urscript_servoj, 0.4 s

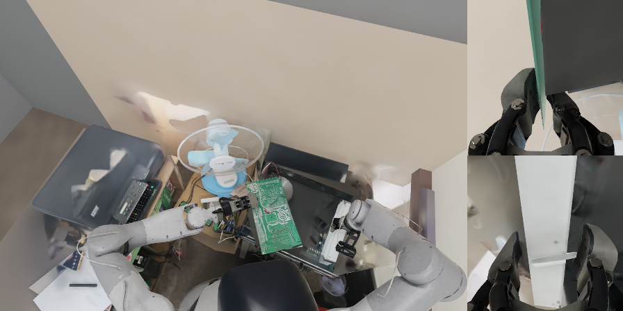R joints 50 -58 -97 -102 -106 -16 -33, 375 -393 131, 1 1 -100, 36 93 1, 61. L joints 24 -43 9 -105 126 17 -1, 436 -22 255, 39 -91 -12, 14 19 -97, 6. Camera 66 57 1293, 48 2 -88, 7 -100 2
servoj([0.8755, -1.0174, -1.6917, -1.7764, -1.8536, -0.2837, -0.5779]) # right
rq_move(133) # right
servoj([0.4151, -0.7556, 0.1553, -1.8299, 2.2059, 0.2909, -0.0137]) # left
rq_move(243) # left

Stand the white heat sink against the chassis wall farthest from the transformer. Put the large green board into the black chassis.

servoj([1.0585, -1.0843, -1.7238, -1.7919, -1.8836, -0.2629, -0.7546]) # right
rq_move(130) # right
servoj([0.3568, -1.1400, 0.0694, -1.4270, 2.1554, 0.2238, 0.2519]) # left
rq_move(255) # left
